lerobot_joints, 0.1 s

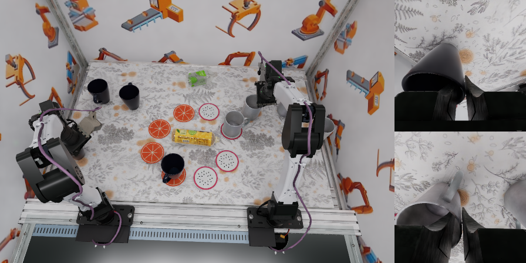R joints 2 120 93 -34 -1 -3, 482 -298 66, 47 2 -88, 8 -100 1, 10. L joints 32 85 57 -54 8 72, 219 450 75, 15 -6 -99, -66 -75 -6, 11. Camera -168 -2 953, 49 -2 -87, 2 -100 3
{"right_j1.pos": 2.0, "right_j2.pos": 120.2, "right_j3.pos": 92.6, "right_j4.pos": -34.0, "right_j5.pos": -1.2, "right_j6.pos": -3.1, "right_grip.pos": 11, "left_j1.pos": 31.7, "left_j2.pos": 84.9, "left_j3.pos": 56.7, "left_j4.pos": -54.5, "left_j5.pos": 8.1, "left_j6.pos": 71.7, "left_grip.pos": 11}

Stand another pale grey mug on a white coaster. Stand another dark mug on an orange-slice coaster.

{"right_j1.pos": 3.5, "right_j2.pos": 118.6, "right_j3.pos": 97.4, "right_j4.pos": -38.6, "right_j5.pos": -0.4, "right_j6.pos": -1.7, "right_grip.pos": 0, "left_j1.pos": 28.8, "left_j2.pos": 76.7, "left_j3.pos": 58.9, "left_j4.pos": -58.5, "left_j5.pos": 7.7, "left_j6.pos": 70.8, "left_grip.pos": 0}
